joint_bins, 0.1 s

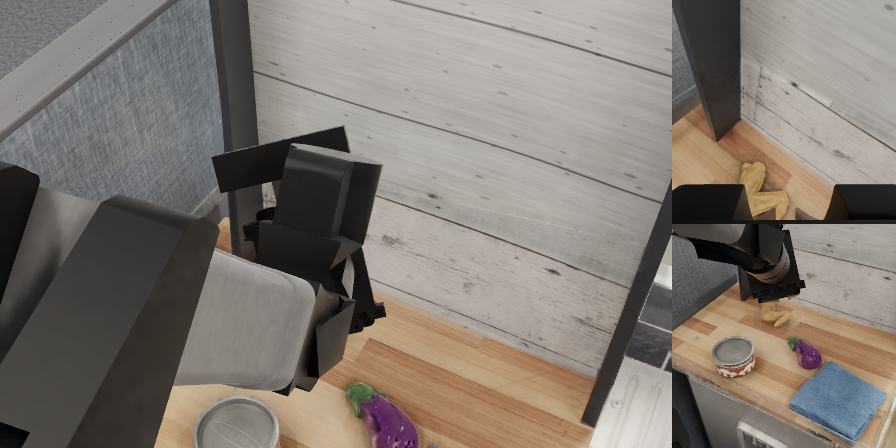R joints 7 87 34 15 -14 -25, 365 69 65, 73 33 -60, 54 -82 21, 17. Camera -35 -141 612, 62 32 -71, 46 -89 0

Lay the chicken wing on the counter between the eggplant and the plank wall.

135 132 137 119 137 148 156
